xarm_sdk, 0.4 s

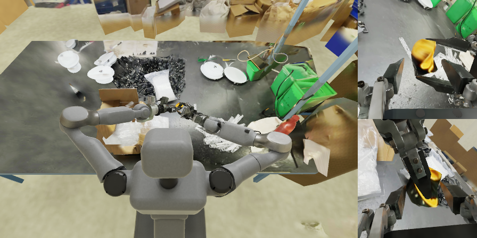R 555 -49 185, 68 64 -36, 67 -35 65, 58. L 554 -40 184, 49 -71 -50, -51 -70 50, 60. Camera -194 -23 1252, 52 -2 -85, 0 -100 2
right.set_servo_cartesian([554.5, -48.9, 184.8, 119.1, -42.0, 112.7])
right.set_gripper_position(556)
left.set_servo_cartesian([553.6, -40.2, 183.9, 135.4, -45.0, -1.4])
left.set_gripper_position(577)

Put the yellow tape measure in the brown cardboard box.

right.set_servo_cartesian([554.7, -49.1, 184.9, 119.1, -42.0, 112.7])
right.set_gripper_position(285)
left.set_servo_cartesian([562.4, -49.5, 175.7, 135.5, -45.0, -1.4])
left.set_gripper_position(155)
